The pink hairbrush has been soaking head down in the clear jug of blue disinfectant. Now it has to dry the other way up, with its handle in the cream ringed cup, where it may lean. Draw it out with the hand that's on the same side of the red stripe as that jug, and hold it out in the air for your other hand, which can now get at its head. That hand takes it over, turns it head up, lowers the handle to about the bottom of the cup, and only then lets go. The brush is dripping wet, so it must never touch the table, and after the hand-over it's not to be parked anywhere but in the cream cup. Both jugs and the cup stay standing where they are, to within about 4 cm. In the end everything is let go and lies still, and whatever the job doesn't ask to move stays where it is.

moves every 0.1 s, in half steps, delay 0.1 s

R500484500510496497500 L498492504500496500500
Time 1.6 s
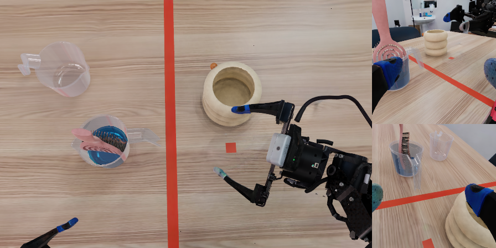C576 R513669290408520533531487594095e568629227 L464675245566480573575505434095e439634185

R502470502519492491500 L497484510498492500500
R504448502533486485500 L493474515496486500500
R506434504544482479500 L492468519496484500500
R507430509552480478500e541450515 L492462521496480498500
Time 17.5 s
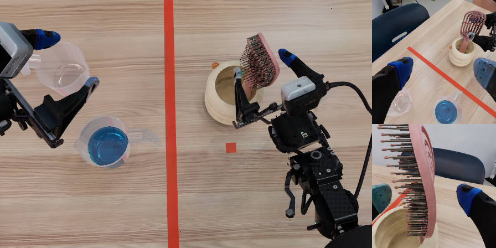C576 R530663322459504591591504541075e560636225 L463623298570539560565500424071e414626225

hold
R507500483
R515500465
R529500434
R543500415
R547490407
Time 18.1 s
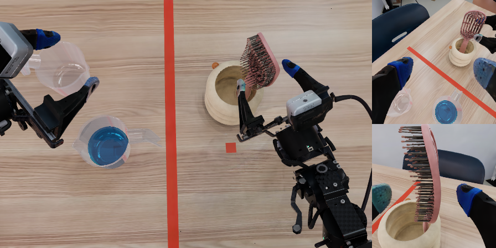C576 R535661310458503591591504541075e565632218 L463623298570539560565500424071e414626225

R545480407
R536476427
R528482444
R516492469
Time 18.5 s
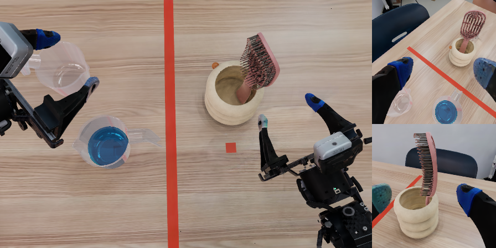C576 R540657298459504591591504541075e571627209 L463623298570539560565500424071e414626225

R509498487
R506500496
R506498500
R504498500
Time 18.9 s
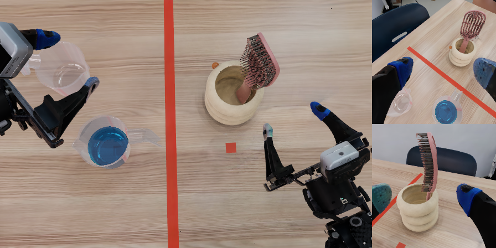C576 R541656297459504591591504541075e573624207 L463623298570539560565500424071e414626225

R504498500
hold
hold
hold
hold
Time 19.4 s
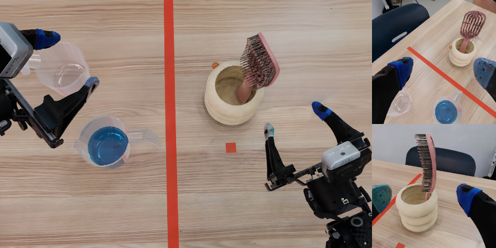C576 R541656297459504591591504541075e573624207 L463623298570539560565500424071e414626225

hold
hold
hold
hold
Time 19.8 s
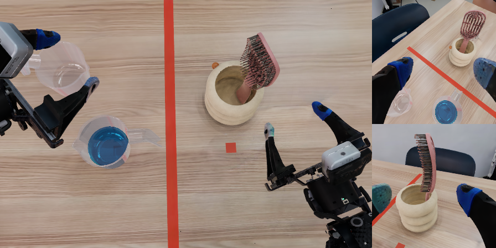C576 R541656297459504591591504541075e573624207 L463623298570539560565500424071e414626225

hold
hold
hold
hold
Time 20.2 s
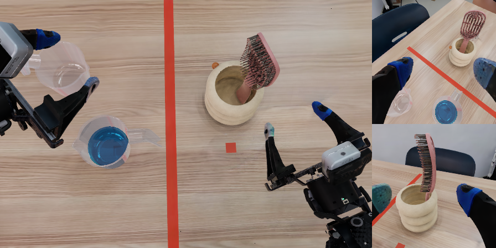C576 R541656297459504591591504541075e573624207 L463623298570539560565500424071e414626225

hold
hold
hold
hold
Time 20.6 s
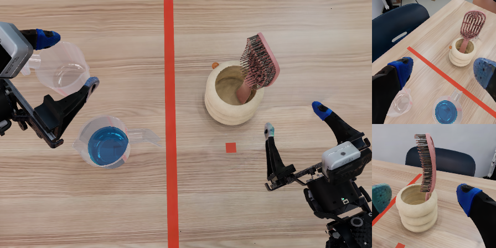C576 R541656297459504591591504541075e573624207 L463623298570539560565500424071e414626225

done
